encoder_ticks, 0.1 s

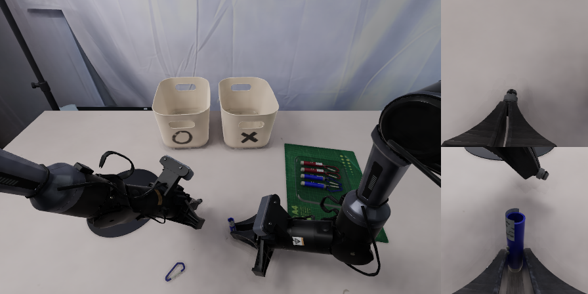R joints 28 123 -19 -41 -67 -5, 220 -41 22, 31 81 -50, 93 -36 -1, 12. L joints -35 102 -30 32 -18 -32, 277 67 43, 45 -48 -76, -64 -76 11, 2. Camera -9 1 493, 74 -1 -68, -1 -100 0
2363,3442,1831,1584,1285,1994,12,1649,3209,1705,2411,1844,1684,2

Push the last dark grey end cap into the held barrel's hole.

2369,3431,1829,1582,1315,2011,0,1604,3171,1667,2332,1971,1575,0
